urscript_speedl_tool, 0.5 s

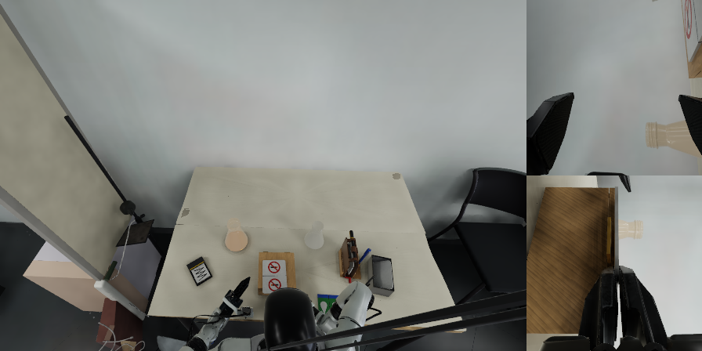R 79 998 337, -76 1 66, -1 -100 1, 3. L -62 941 362, 60 -25 76, -6 93 36, 83. Camera 1077, 0 73 68, 100 1 0

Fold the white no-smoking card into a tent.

speedl(in_tool([0.003, 0.013, 0.000, 0.01, 0.00, 0.01]), a=5) # right
rq_move(255) # right
speedl(in_tool([-0.006, -0.041, 0.074, 0.21, 1.14, 0.29]), a=5) # left
rq_move(1) # left
